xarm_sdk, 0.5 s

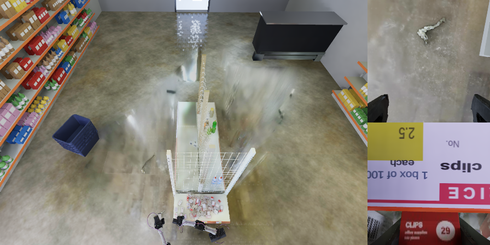R 344 68 144, 51 -21 -84, 35 94 -3, 37. L 367 340 301, 40 -7 -91, -18 -98 0, 68. Camera -90 180 2831, 57 -20 -79, -33 -94 0
right.set_servo_cartesian([343.5, 67.6, 143.7, -178.1, 33.1, 160.7])
right.set_gripper_position(351)
left.set_servo_cartesian([367.3, 339.8, 301.5, -179.9, -24.1, -10.4])
left.set_gripper_position(649)

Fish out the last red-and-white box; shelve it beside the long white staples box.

right.set_servo_cartesian([338.4, 68.9, 138.7, -178.8, 31.7, 160.9])
right.set_gripper_position(0)
left.set_servo_cartesian([367.3, 339.8, 301.6, -179.9, -24.0, -10.4])
left.set_gripper_position(660)
